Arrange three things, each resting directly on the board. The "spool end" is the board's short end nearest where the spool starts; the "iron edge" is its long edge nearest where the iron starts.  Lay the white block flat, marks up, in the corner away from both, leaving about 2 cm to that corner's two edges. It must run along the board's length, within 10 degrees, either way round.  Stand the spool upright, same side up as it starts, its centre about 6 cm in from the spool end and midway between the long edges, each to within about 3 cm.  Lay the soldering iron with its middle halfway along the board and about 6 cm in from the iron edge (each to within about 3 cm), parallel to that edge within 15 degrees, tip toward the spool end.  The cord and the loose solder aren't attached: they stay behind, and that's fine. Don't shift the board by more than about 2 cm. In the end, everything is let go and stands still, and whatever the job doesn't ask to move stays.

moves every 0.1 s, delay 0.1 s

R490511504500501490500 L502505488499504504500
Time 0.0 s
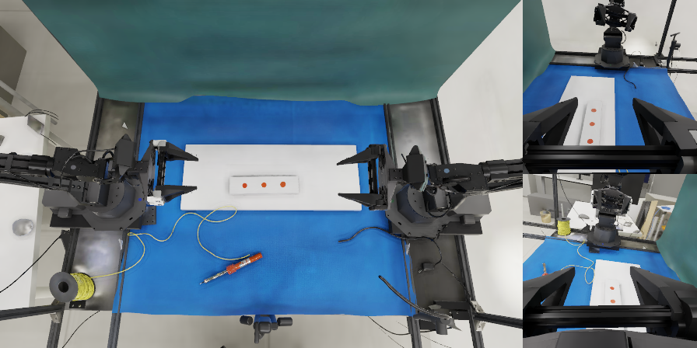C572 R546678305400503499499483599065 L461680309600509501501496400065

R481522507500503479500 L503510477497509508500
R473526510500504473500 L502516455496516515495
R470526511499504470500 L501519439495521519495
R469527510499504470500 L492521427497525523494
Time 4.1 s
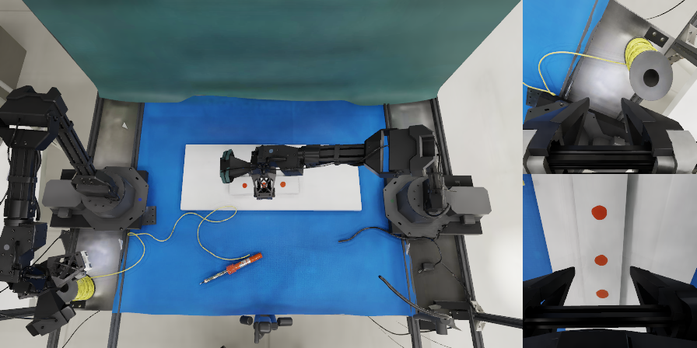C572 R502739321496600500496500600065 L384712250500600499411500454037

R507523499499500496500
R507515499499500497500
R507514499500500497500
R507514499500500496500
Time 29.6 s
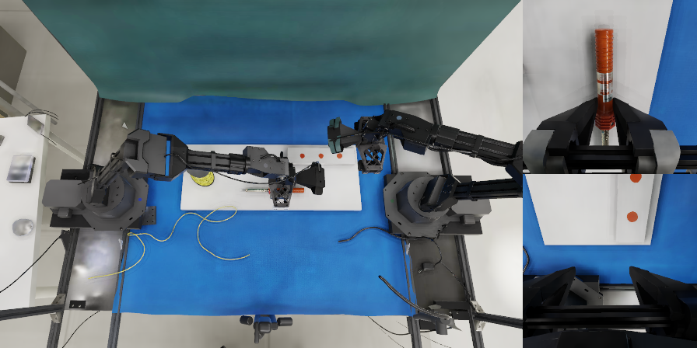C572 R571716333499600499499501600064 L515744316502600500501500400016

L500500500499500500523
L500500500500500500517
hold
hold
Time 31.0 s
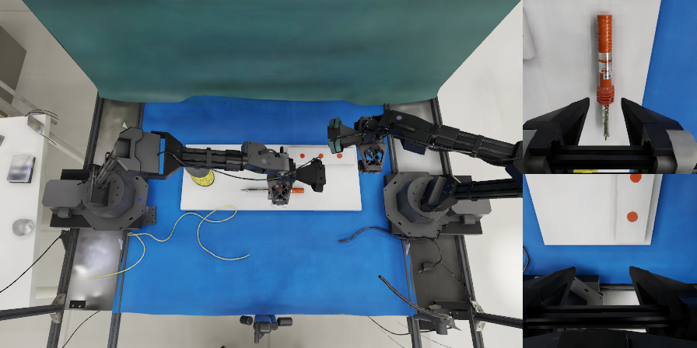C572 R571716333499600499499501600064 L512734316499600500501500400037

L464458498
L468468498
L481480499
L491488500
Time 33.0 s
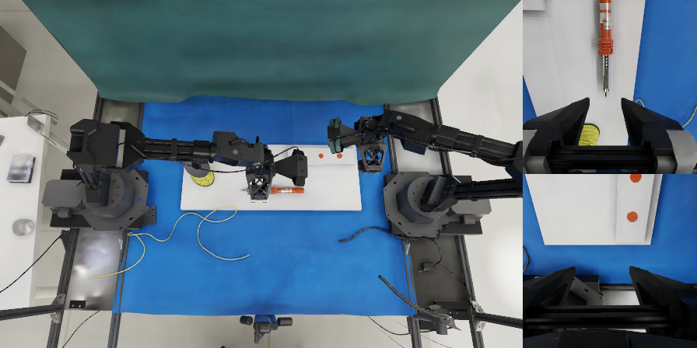C572 R571716333499600499499501600064 L500720315502600500501500400037

hold
hold
hold
hold
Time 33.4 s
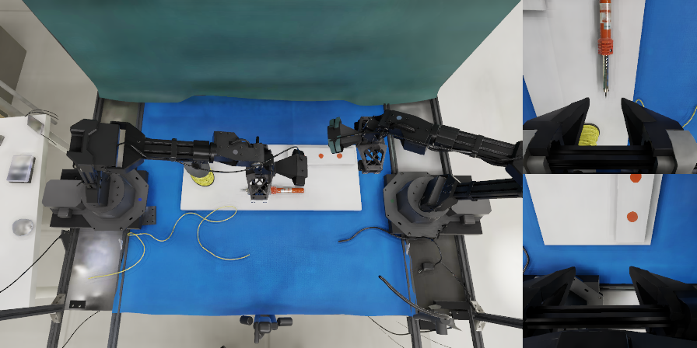C572 R571716333499600499499501600064 L500720315502600500501500400037

done
